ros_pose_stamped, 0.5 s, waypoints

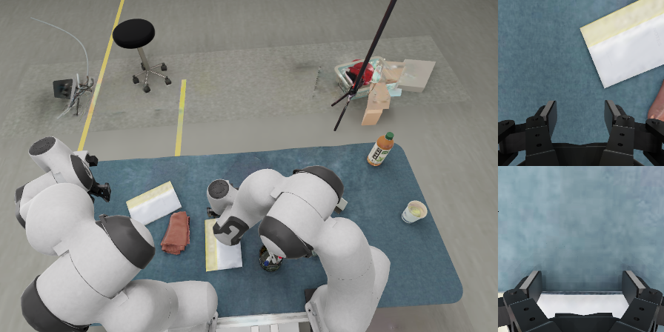R 377 116 12, 14 1 -99, 5 -100 0, 74. L 381 550 234, 0 -1 -100, 3 -100 0, 45. Camera -108 28 1192, 52 -2 -85, -7 -100 -2
right_pose: {position: {x: 0.3775, y: 0.1158, z: 0.0123}, orientation: {x: -0.997, y: -0.026, z: -0.069, w: 0.003}}
right_gripper: {position: 0.0741}
left_pose: {position: {x: 0.3807, y: 0.5500, z: 0.2343}, orientation: {x: 1.000, y: 0.015, z: -0.002, w: 0.003}}
left_gripper: {position: 0.0455}

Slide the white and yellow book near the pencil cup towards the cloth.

right_pose: {position: {x: 0.3651, y: 0.1059, z: 0.0188}, orientation: {x: -0.998, y: -0.012, z: -0.068, w: 0.002}}
right_gripper: {position: 0.0740}
left_pose: {position: {x: 0.3805, y: 0.5499, z: 0.2343}, orientation: {x: 1.000, y: 0.016, z: -0.003, w: 0.002}}
left_gripper: {position: 0.0456}
